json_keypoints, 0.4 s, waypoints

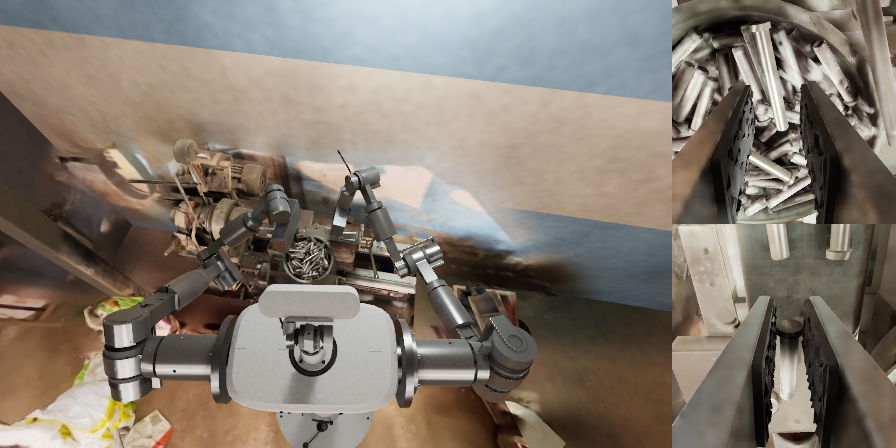R 558 -33 231, 3 16 -99, -99 17 -1, 10. L 464 118 275, -1 -10 -100, 98 -20 1, 18. Camera -126 -36 1414, 51 0 -86, 2 -100 1
{"right": {"points": [553.8, -52.6, 349.6, 572.9, -35.8, 231.4, 543.0, -30.6, 231.2]}, "left": {"points": [465.7, 129.2, 394.5, 482.9, 113.8, 275.2, 445.2, 121.6, 275.0]}}

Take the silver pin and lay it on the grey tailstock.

{"right": {"points": [557.9, -52.8, 341.2, 571.5, -34.8, 222.9, 551.7, -31.8, 222.8]}, "left": {"points": [465.6, 138.4, 388.3, 482.3, 124.5, 268.9, 446.2, 130.7, 268.8]}}
